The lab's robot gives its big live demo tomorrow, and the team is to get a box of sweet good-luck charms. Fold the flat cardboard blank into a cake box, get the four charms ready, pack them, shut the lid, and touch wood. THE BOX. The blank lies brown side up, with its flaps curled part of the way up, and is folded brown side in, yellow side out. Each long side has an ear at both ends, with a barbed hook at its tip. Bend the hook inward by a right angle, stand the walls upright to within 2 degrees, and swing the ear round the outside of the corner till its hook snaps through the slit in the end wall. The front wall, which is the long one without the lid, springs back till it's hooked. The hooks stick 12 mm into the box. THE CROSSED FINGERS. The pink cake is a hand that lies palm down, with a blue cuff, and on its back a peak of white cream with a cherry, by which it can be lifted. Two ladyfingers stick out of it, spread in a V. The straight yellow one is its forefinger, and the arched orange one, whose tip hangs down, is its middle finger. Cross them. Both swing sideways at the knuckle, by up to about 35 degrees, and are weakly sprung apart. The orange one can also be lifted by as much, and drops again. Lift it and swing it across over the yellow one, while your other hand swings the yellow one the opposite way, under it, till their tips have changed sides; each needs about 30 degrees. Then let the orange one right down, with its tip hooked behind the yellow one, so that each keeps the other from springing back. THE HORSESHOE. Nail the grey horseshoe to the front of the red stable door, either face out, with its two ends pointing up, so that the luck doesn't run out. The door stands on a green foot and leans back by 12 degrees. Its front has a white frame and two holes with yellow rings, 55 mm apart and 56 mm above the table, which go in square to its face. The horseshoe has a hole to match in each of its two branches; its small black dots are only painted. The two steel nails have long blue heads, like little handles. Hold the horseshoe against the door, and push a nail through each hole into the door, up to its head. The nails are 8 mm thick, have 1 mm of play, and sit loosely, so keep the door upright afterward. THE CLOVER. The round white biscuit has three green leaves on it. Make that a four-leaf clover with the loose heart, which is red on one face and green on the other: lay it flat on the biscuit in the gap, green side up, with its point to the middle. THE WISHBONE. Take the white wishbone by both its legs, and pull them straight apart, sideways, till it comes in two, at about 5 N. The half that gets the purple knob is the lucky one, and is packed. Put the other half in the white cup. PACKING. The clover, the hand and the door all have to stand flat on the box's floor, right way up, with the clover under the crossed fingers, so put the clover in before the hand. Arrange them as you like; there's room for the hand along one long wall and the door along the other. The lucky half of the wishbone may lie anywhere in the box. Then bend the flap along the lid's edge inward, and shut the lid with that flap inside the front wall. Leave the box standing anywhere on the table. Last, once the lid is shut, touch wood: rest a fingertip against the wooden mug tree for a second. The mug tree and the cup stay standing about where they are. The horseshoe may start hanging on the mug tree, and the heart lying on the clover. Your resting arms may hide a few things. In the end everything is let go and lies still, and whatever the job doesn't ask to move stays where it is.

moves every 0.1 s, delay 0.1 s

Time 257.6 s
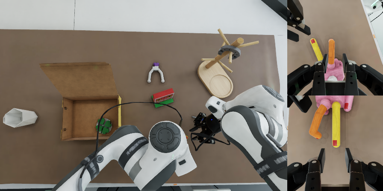C581 R559673228459581457496546589037e596556155 L541664215530592474465486408035e427568166

R500500502 L510509506
L509507504
L506503502
L504500501
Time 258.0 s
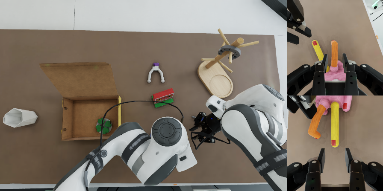C581 R559673229459580457496546589037e596557155 L543666216531591473463485408035e428570169

L502498500
L501497500
L500498499
hold
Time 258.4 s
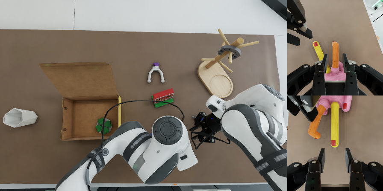C581 R559673229459580457496546589037e595557155 L543666216531591473463485408035e429571169

hold
R497506497 L502506497
R494512494 L504513495
R494513493 L504514495
R493517491 L504517494
R494518491 L503517495
R494517492 L502515495
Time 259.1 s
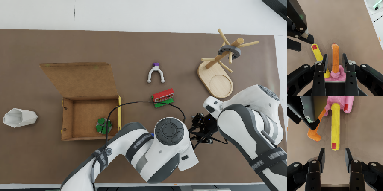C581 R557675227459580455496547588037e594557156 L545670215531591472463485408035e430572170

R496514493 L500511496
R496512494503502499500 L499509496
R496512494503502499500 L499509497
R495512493 L499510496
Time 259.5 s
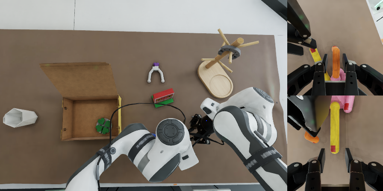C581 R556678226459580455496547588037e593557157 L547673214531591472463484408035e432573171

R495512492 L499511496
R495511493 L499511496
R496509494 L498508497
R497507495 L497505498
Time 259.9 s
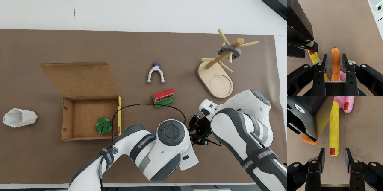C581 R555680225459580456497547588037e593557157 L548675213531591472463484409035e432574171

R498506496 L496503499
R498505497 L496501499
R498505497 L496501499
R498505497 L496500498
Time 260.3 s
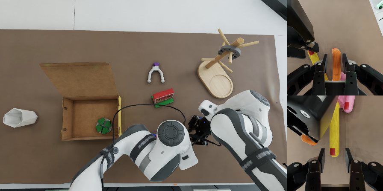C581 R555681225459580456497547588037e593557157 L548677213531591472463485408035e433574172

R498505497 L496499498
R498505497 L496499498
R498504496 L496499499
R498502496 L496499499
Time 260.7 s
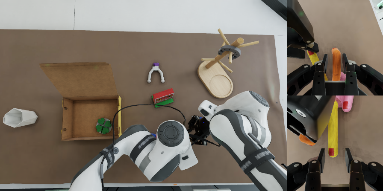C581 R555682225459581457497546589037e593557157 L548677213531591472463485408035e433574172

R499499497 L496498499
R500497498 L496498499
R500495499 L496497499
R500495499 L496497499
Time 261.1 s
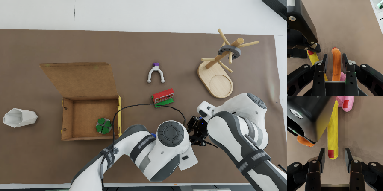C581 R554683224460581457498546589037e593557157 L548677213531591472463485408034e433574172

R501496500 L497497499
R501497500 L497497499
R501499500 L497497499
L497497499
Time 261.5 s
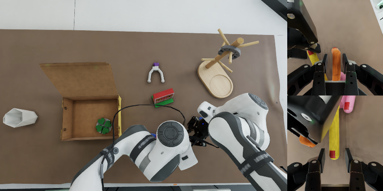C581 R554682224459581458497545589037e594557156 L548677213531591473463485408034e433574172

L497497499
L497497499
L497498499
L498499500
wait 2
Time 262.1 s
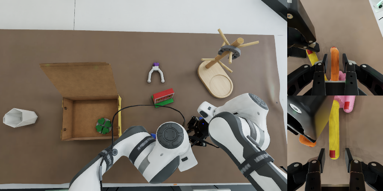C581 R554682224459581458497545589037e594557156 L547676213531591473463486408035e432573171

R500499500499500500463 L499501501500500500465
R500499500499500500463 L499501501500500500465
R500499499499500500464 L500500501500500500467
R500499500500500500480 L499500501500500500483
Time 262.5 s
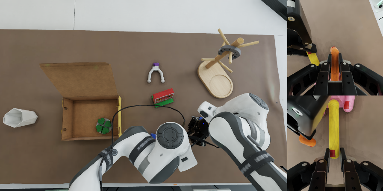C581 R554682224459581458498545589019e594557156 L547676213531591473463486408017e432573171

R500499500500500500483 L499500501500500500483
R500499500500500500483 L499500501500500500483
R500499500500500500483 L499500501
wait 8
L499496501497500492490
L498492501494500485490
L497489501491500478490
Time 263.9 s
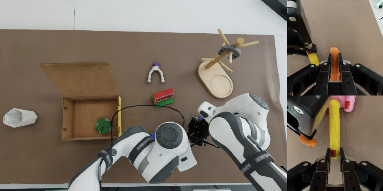C581 R554682224459581458498545589017e594557156 L547676213533590472462486408017e431573171

L496488501489500474490
L496487502489500473490
L495488502489499474490
L497492501492499482490
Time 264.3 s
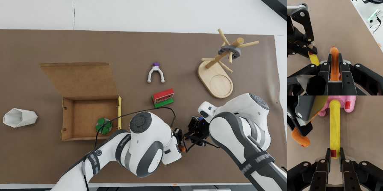C581 R554682224459581458497545589017e594557156 L546672214554576463458487410017e425571173

L498496501495499489490
R501500495499507500490 L501498502497493495490
R501500489499514500490 L502499505498486496490
R500500485499520500490 L503499507499480497490
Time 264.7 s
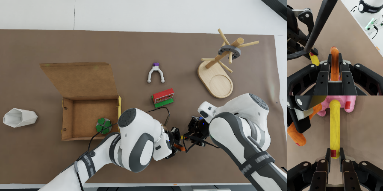C581 R554682224458581459499545589017e595557155 L545671214563568462459487410017e422570174

R499500482500524500490 L502500507499478498490
R497500480500525500490 L502500507499477499490
R496500480500526500490 L501500507499477499490
R495500480500526500490 L501500507499477499490
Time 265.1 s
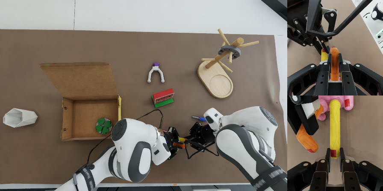C581 R554682220450581468518545587017e601555147 L546671217571567476478488403017e421568171

R494500481499526500490 L500500507498476499490
R494500481499525500490 L500500507498476500490
R494500482499525500490 L500500507498476500490
R497500486499518500490 L501500503498483500490
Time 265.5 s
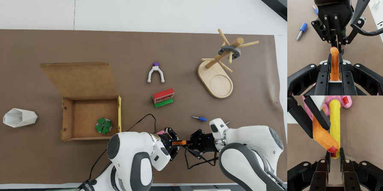C581 R551682215444581482539545580017e609554138 L546671220574567494501489401017e422566167

R500499490499511500490 L501500501498490499490
R501500494499506500490 L501500499497495499490
R501500497499503500490 L501500500497496499490
L502503501496496507490
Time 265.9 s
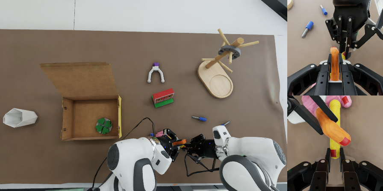C581 R551682213442581488547545576017e613554132 L546671220574567500510490401017e422566166

L504505501495496512490
L504506501495496513490
L503504501496496509490
L503505501495497511490
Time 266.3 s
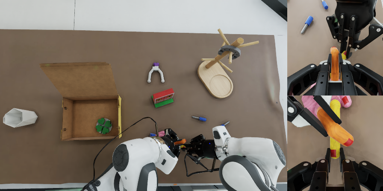C581 R551682212442581488548545576017e613554132 L546672220567574500513489401017e424566165

L504507500495498515490
L504507501494499515490
L504508501494498516490
R502500502 L505509502494499518490
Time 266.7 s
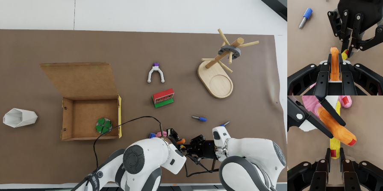C581 R550682212442581488548545575017e613554131 L546674220556583499515489402017e427567164

R503500502 L506508503494498516490
R504500503 L507506504495498511490
R504501504 L507504505496498505490
R504501504 L507503504496498503490
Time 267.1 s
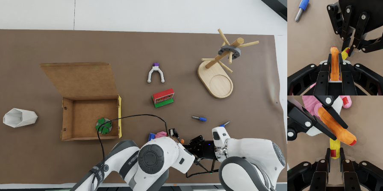C581 R550682211442581488548546575017e613554131 L546676220544590497516488402017e429568163

R504501503 L506502504497498502490
R504501503 L506502504497498502490
R504501503 L506502504497498502490
R504501503 L506502504497498502490
R504501503 L506502504497498502490
R503501503 L506502503497498502490
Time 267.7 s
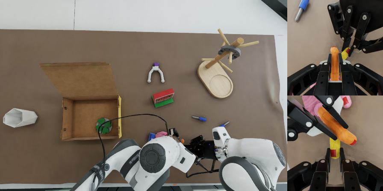C581 R550682212442581488548546574017e613554131 L546676220543590496517488402017e430568163

R503501503 L505502503
R502501502 L504502502
R502501502 L504502501
R501501502 L503502500
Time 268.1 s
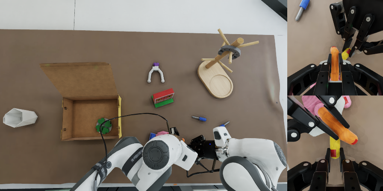C581 R550682212442580489549546574017e613554131 L547676221542591495518486403017e431569164

R501501501 L503502500
R501501501 L503502500
R501501501 L503502500
R501501501 L503502500
R501501501 L503502500
L502501500
L502501500
L502501500
L502501499
L501501499
L501501499
L501501499
L501501499
hold
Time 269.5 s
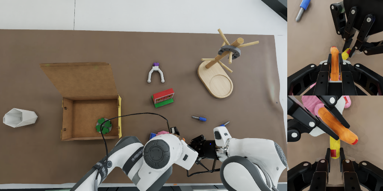C581 R551682212442580489549546574017e613554131 L547676221542591495518486403017e431569164

R500501501500499500514 L501501499500500500514
R500501500500499500511 L501501500500500499511
R500501501500500500511 L501501500500500499511
R499501500
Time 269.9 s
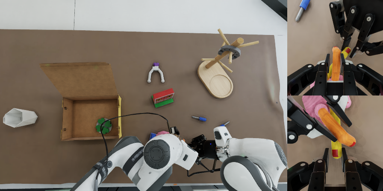C581 R551682212442580489548545575026e613554131 L547676221542591495518486403026e431569164

hold
R498501500 L502499499
R498501500 L502499499
R498501500 L502499499
R498501500 L502499499
R498501500 L502499499
R498501500 L502499499
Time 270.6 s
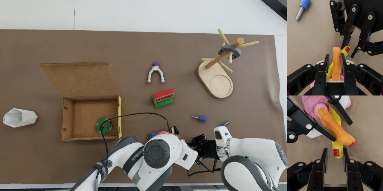C581 R551682212441580489548545575028e613554131 L547676221542591495519486403027e431569164

hold
hold
R507489502 L494488500
R516478504 L488475501
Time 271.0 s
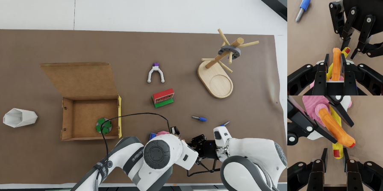C581 R551682212442580489548545575028e613554131 L548676221542591495518486403027e431569164

R522465510 L482470501500502502500
R524453514 L476467499501504505500
R518458511 L476473497501505505500
R515458515 L473480497502508509500
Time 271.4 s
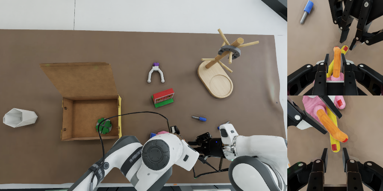C581 R556676216443581489548544575028e615554128 L546670222542591495518486403027e429568163

R513460518 L470488498504511512500
R512461521 L469492499504512514500
R514460525 L470493500504512515500
R515459527 L470493500505513515500
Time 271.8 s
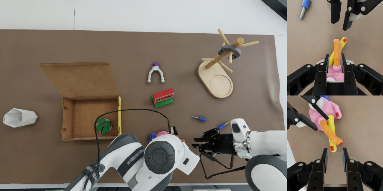C581 R559665222441580490548544576028e616555124 L541667221533594494510490401027e427566161

R516461527 L472493500505512514500
R516462529497500498500 L472493500505513514532
R516464530497500498500 L471493499505513515532
R516467531496500497500 L472493499505513515530
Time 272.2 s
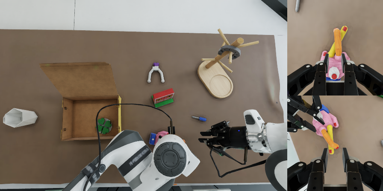C581 R561653229440579491547544576028e616555125 L535667221521598495500495400036e427566161

R516468532496500497500 L472492500505513515516
R516469532496500497500 L473492501505513515500
R515470530496500497500 L473493501505512514500
R513478522496500497500 L478494502504509511500
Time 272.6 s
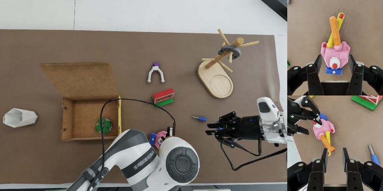C581 R564642238440579491547544576028e614554129 L530667221508600497488498401059e427566161

R512481519496501497500 L483495502503506508500
R510484516497501497500 L486495503502503506500
R510484515497501497500 L488495503502502505500
R509485513497500498500 L489495503502502504500
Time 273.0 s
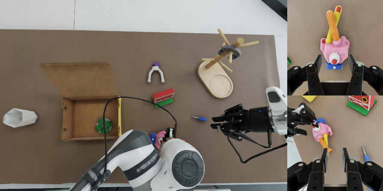C581 R566637244441580491548544576028e612554133 L528666221504600498484499401059e428566160

R509487511497500498500 L489495503502502504500
R509489509496500498500 L489495502502502504500
R508490508496500498500 L489495502502502504500
R507491508497501498500 L489495502502502504500
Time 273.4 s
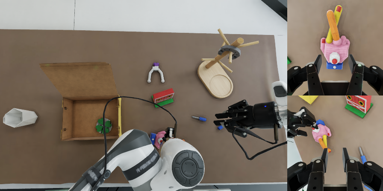C581 R568633246441580491548544576028e611554135 L528666221504600498484499401059e428566160

R507491508497501498500 L489495502502502504500
R506492507497501499500 L489495502502502504500
R506493505497501499500 L491495502502502504500
R505495503497501499500 L493495501
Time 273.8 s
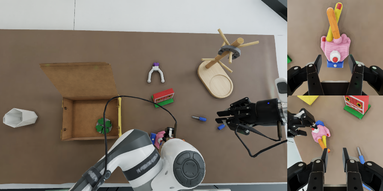C581 R568631248441580491548544576028e610554137 L526666221501600499483499401059e428566160

R504496502497501499500 L496496500
R504497501497500499500 L497497499
R504497501497500499500 L497498499
R504497501497500499500 L497498499
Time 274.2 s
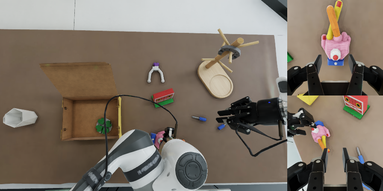C581 R568631249441580491548544576028e610554137 L526666221500600500482500402059e428566160

R504497501497501499500 L497498499
R504497501497501499500 L497498500
R503497502497501499500 L497498500
R502498501 L498499500
R502498501 L498500499
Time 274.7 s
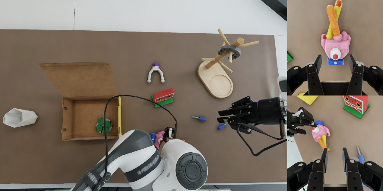C581 R569631249442580490548544576028e610554137 L526665221500600500482500402059e428566160

R502498501 L498500499
R502498501 L498500499
R502498501 L498500499
R501498501 L498500499
R501498501
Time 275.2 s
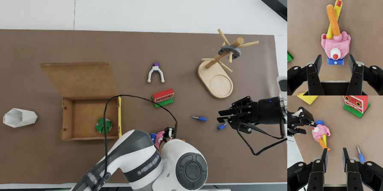C581 R569631249442581489548545575028e610554138 L525665221499600500482500402059e428566160

hold
hold
hold
hold
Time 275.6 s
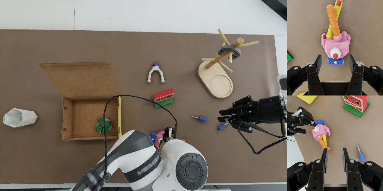C581 R570630249442581489549546574028e609554139 L525665221499600500482500402059e428566160

hold
hold
hold
hold
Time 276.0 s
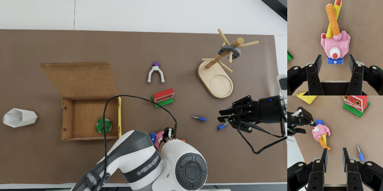C581 R570630249442581489549546574028e609554139 L525665221499600500482500402059e428566160

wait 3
L501508501500501499500
L501515501
L501519501500502499500
L502518501
L504517502
